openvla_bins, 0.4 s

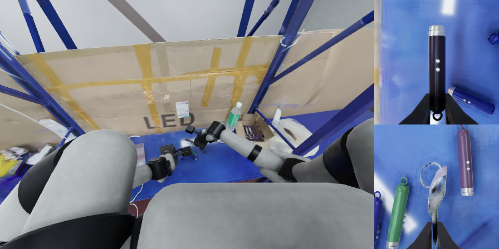R 57 123 720, -34 48 81, 50 -64 59, 4. L -81 152 642, 7 5 100, 26 96 -7, 11. Base. Camera 652, -1 -70 -72

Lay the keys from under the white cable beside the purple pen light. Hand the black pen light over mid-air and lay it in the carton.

113 132 139 124 119 120 0 125 122 127 137 129 141 0 128 128 128
